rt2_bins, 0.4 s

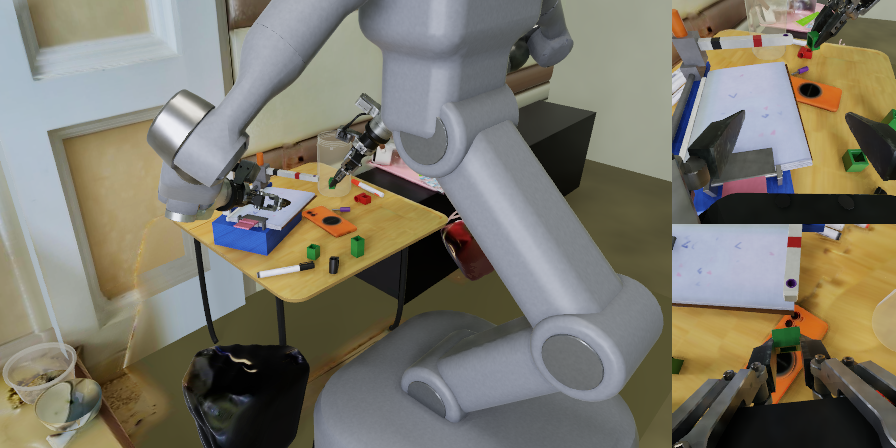R 377 -97 118, 51 33 -80, 56 -83 2, 24. L 374 104 140, 21 -88 -42, -97 -23 0, 88. Camera -568 827 713, 62 -62 -48, -70 -71 0

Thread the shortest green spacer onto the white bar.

0 136 128 130 133 124 105 255 128 128 128 128 128 128 0
